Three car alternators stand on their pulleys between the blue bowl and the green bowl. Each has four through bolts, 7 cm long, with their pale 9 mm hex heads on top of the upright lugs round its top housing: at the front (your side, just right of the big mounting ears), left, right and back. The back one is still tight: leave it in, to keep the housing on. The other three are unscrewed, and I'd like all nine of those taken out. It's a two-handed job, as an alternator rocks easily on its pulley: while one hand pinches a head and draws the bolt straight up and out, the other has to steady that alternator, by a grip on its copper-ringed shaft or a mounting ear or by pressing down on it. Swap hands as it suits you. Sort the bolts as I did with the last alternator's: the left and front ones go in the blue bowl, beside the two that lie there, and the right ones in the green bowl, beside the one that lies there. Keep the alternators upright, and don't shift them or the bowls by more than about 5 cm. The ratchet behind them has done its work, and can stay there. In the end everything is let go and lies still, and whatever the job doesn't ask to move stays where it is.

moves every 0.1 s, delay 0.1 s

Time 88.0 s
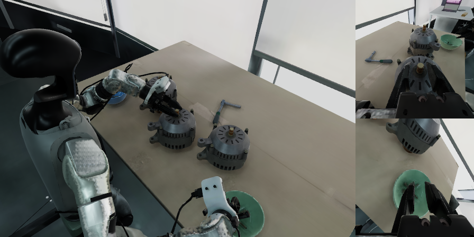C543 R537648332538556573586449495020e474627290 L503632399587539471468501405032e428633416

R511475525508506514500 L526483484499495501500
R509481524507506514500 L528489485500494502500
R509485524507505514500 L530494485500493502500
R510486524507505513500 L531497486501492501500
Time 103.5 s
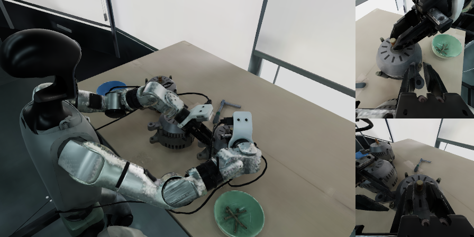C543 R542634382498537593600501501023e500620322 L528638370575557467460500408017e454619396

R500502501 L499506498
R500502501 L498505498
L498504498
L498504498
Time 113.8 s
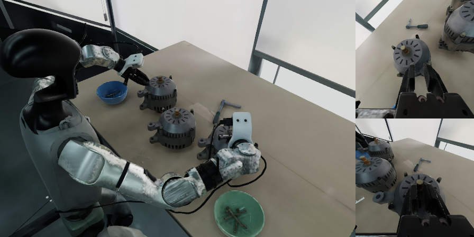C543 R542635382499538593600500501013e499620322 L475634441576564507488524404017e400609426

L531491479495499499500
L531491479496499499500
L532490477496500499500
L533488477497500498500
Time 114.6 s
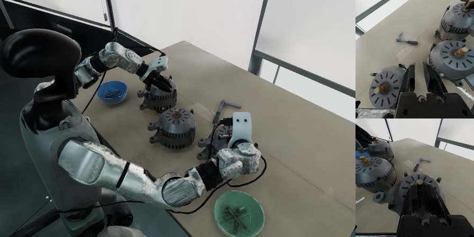C543 R542635382499538593600500501013e499620322 L497630425577563500491511401017e424613426

L532488474498500497500
L532489472498500497500e528493487
L531489473499500497500e526491486
L531491470498501497500
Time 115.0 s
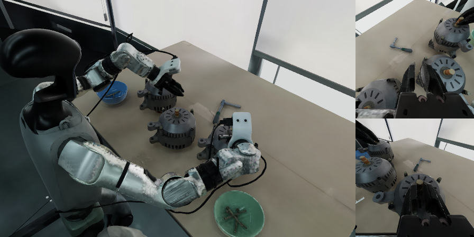C543 R542635382499538593600500501013e499620322 L507628417578562498492506400017e435613421

L532494467498501497500
L531494469499500497500
L530495469500500496500
L530496470501500496500
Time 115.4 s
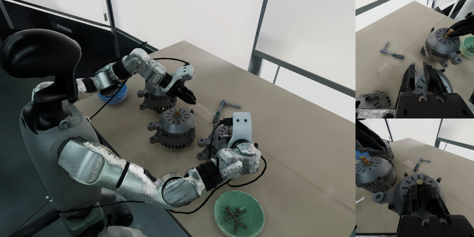C543 R542635382499538593600500501013e499620322 L517628406579561494492500400017e443612415

L521495480502501496500
L518497482503501497500
L517499483503501497500
L518500479503501497500
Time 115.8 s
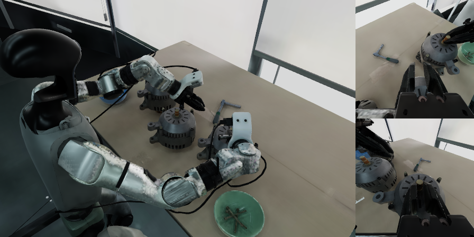C543 R542635382499538593600500501013e499620322 L524631400579561494494498400017e448612410

L513496485504502497500
L510497489504502497500
L509498491504502496500
L509500488503503496500
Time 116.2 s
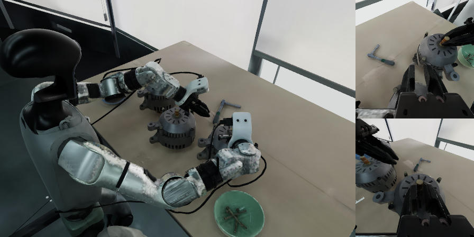C543 R542635382499538593600500501013e499620322 L527633397579561494495497400017e451612406

L507501490503503497500
L507501490504503498500
L507500490504502498500
L506500489503502497500
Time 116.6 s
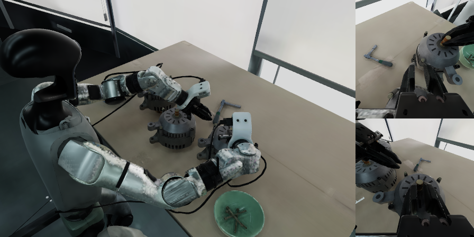C543 R542635382499538593600500501013e499620322 L529636396580560494495497400017e451614405

L506498490503502497500
L505496491503503497500
L505493491504503497500
L504491492504503497500
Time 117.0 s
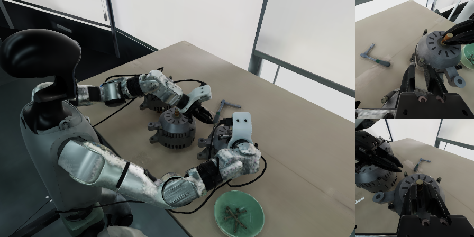C543 R542635382499538593600500501013e499620322 L530638395580560494495497400017e451615404

L503492493504503497500
L503492492504503498500
L503491492504503498500
L503493494503503498500
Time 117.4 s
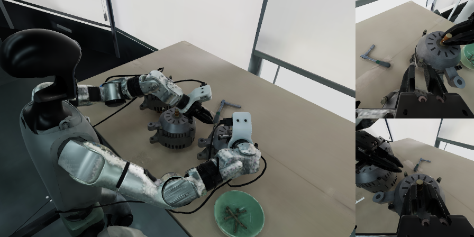C543 R542635382499538593600500501013e499620322 L530638394580559494494498400017e452615404

L501495496
L501497498
L501497499
hold
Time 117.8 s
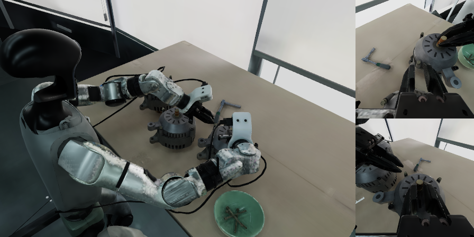C543 R542635382499538593600500501013e499620322 L530636393581558494492500400017e452614403

hold
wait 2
L502503500
L504505499
L506507499
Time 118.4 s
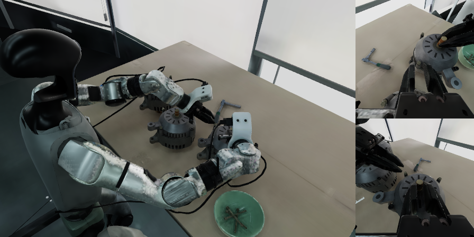C543 R542635382499538593600500501013e499620322 L531637393581558494492500400017e452614403

L505506499
L503507500
L502508501
L501508500
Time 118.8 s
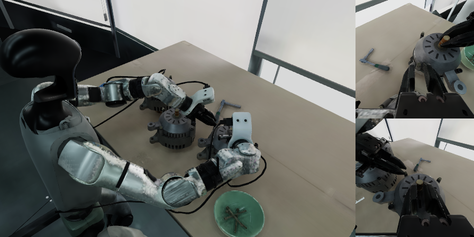C543 R542635382499538593600500501013e499620322 L532638392581558494492501400017e453614401

L500507500
L499505500
L499504500
L499504500
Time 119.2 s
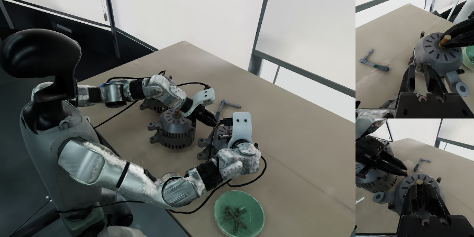C543 R542635382499538593600500501013e499620322 L533639392581558494492501400017e453614401

L499504500
L499503500
hold
hold
hold
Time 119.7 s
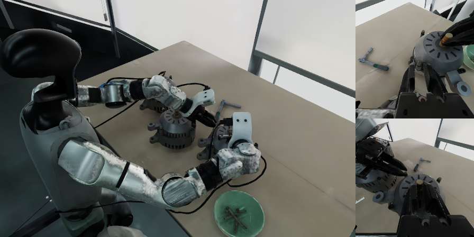C543 R542635382499538593600500501013e499620322 L533640392581558494492500400017e453614401

hold
L500500500500500500483
L500500500500500500483
L500500500500500500493
L500500500500500500493
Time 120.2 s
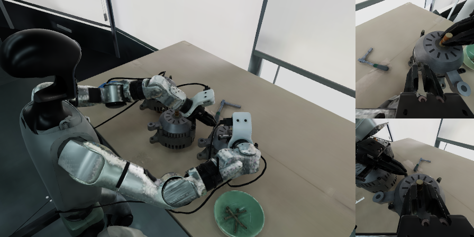C543 R542635382499538593600500501013e499620322 L533640392581558494492500400008e453614401

L500500500500500500493
hold
L500492500
L500484500
L500471500
L501461500
L500459500
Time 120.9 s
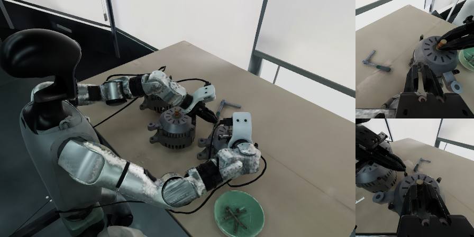C543 R542635382499538593600500501013e499620322 L533634392581558494492502400008e453610401

L500460501
L497465508501500500493
L494469516504500500493
L489477525507501499493
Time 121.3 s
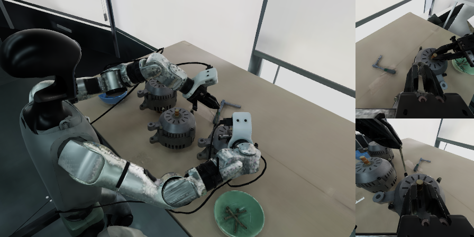C543 R542635382499538593600500501013e499620322 L533620393582558495491503400008e454601400

L486482531510501499493
L483485534511502498493
L482490532511503499493
L480493532511503499493
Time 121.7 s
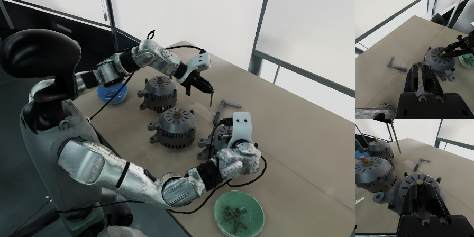C543 R542635382499538593600500501013e499620322 L528614405583556499490513401008e450598407

L479493531510503499493
L478494531510502499493
L477494530509502499493
L476496529509502499493
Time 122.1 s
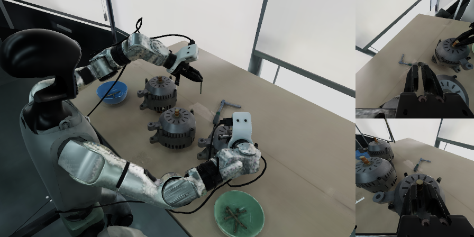C543 R542635382499538593600500501013e499620322 L520612416583556504488525404008e442598416

L476496529508503498493
L475496528508503498493
L474496527508502497493
L473496526508502497493
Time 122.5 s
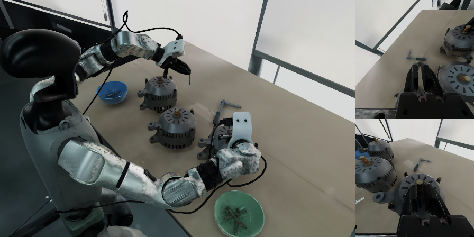C543 R542635382499538593600500501013e499620322 L510612427583555507486534407008e433599422

L473497525507502497493
L472497524507502498493
L472497524507502498493
L471498523507502497493
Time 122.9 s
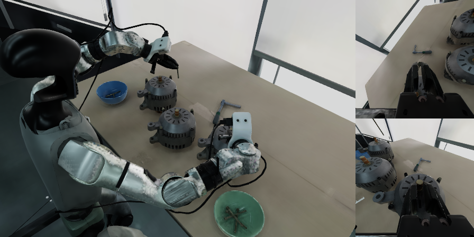C543 R542635382499538593600500501013e499620322 L500613437584553510484542411008e421600427

L470499523506502497493e468509503
L469498521506502497493
L469493520506502495493
L468493520506502495493
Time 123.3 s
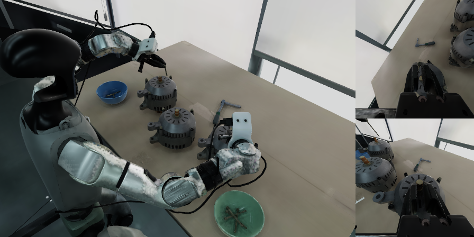C543 R542635382499538593600500501013e499620322 L488616445584553512482547414008e409603428

L468496518506502495493
L468496517505502495493
L467497516505502495493
L468497514505502495493
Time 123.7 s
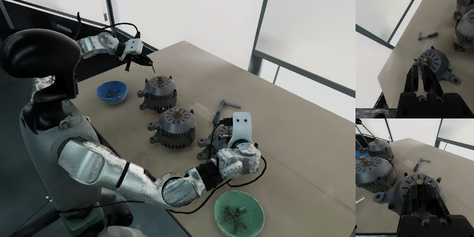C543 R542635382499538593600500501013e499620322 L476619451585552513481553417008e397602425

L466498514505501495493
L467498513504501495493
L467498513504501494493
L467500512504500494493
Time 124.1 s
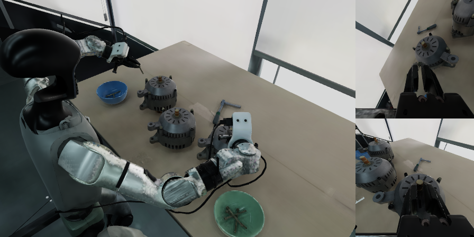C543 R542635382499538593600500501013e499620322 L463623455585551513479555419008e388599421

L465504512504500495493
L466505511504500495493
L466507511504499496493
L465510511504499497493
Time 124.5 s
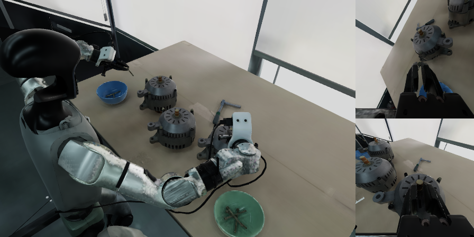C543 R542635382499538593600500501013e499620322 L452628457587548513479558421008e385595417

L465513510504499497493
L466516510504498497493
L467519508504498498493
L468522508504498499493
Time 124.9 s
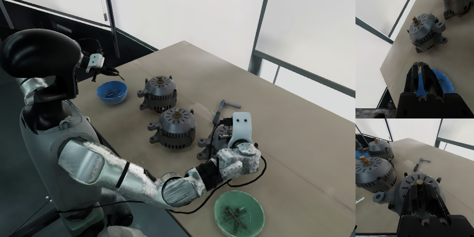C543 R542635382499538593600500501013e499620322 L441635458588546513480559422008e384596417

L469524507504498499493
L474524507504497500493
L479521507504497500493
L483518507504498501493
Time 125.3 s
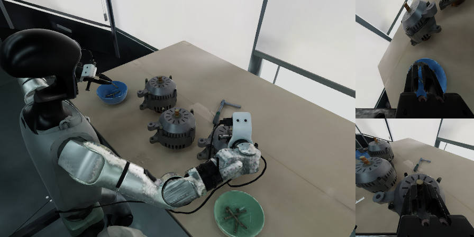C543 R542635382499538593600500501013e499620322 L433645458589544513482560422008e384603419

L486511507503498502493
L489509507503498502493
L490509506502498502493
L491511506502498502493
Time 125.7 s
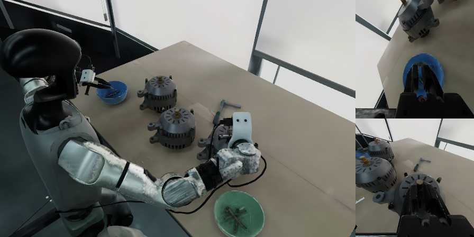C543 R542635382499538593600500501013e499620322 L431650458589543513482561423008e384608419

L490509506503498502493
L491508506503498502493
L491507506502498502493
L491506506502497503493
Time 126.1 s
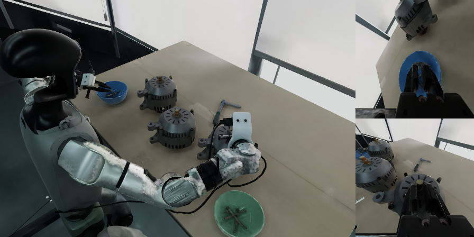C543 R542635382499538593600500501013e499620322 L431654458589543513482561423008e385612419

L491505506502497502493
L491502506503497502515
L491501506503498502515
L492499506502498502512
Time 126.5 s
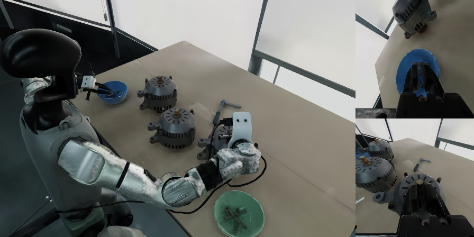C543 R542635382499538593600500501013e499620322 L430656458589543514482561423015e385614419

L492498506502498502500
L493497506502497501500
L493497507502497501500
L495497506
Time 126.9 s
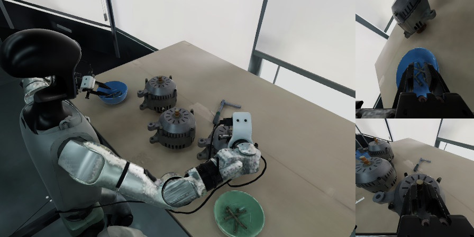C543 R542635382499538593600500501013e499620322 L429656458589544514482562423022e385614419

L497498504
L498499501
hold
hold
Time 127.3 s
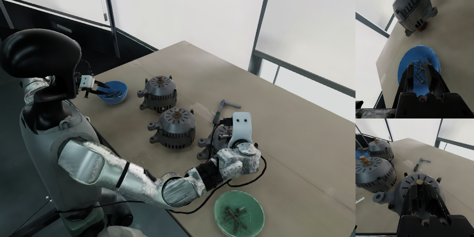C543 R542635382499538593600500501013e499620322 L428656459588545516482562424022e385614419

hold
L503493497498502501500
L506486494496504503500
L513481485492506504500
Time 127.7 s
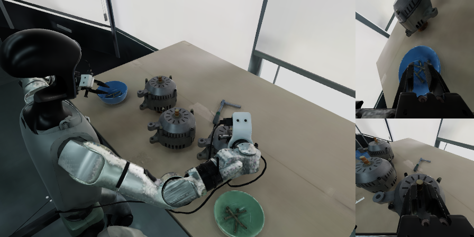C543 R542635382499538593600500501013e499620322 L428654459588546515481562424022e384612419

L520480477489507504500
L525483470487508505495
L527487467487508505495
R500500500500500500519 L527490466487508505500
